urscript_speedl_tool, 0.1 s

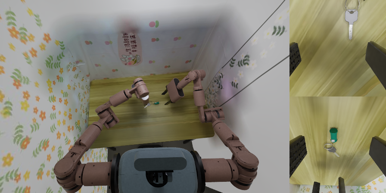R 140 1075 451, -42 90 -9, 21 0 -98, 81. L -45 1079 439, 2 100 4, 65 1 -76, 81. Camera 1172, -2 92 40, 100 2 0

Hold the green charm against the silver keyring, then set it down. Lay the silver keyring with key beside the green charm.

halt
